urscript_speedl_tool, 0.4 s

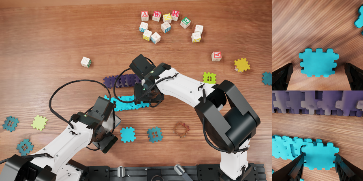R 4 862 245, -22 97 -3, 97 22 9, 52. L -156 874 102, -1 100 -1, 77 0 -64, 79. Camera 887, -3 95 31, 100 3 0

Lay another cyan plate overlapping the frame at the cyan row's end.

speedl(in_tool([-0.002, 0.001, 0.000, -0.02, 0.01, 0.01]), a=5) # right
rq_move(68) # right
speedl(in_tool([0.000, 0.001, -0.001, 0.00, 0.01, 0.01]), a=5) # left
rq_move(127) # left
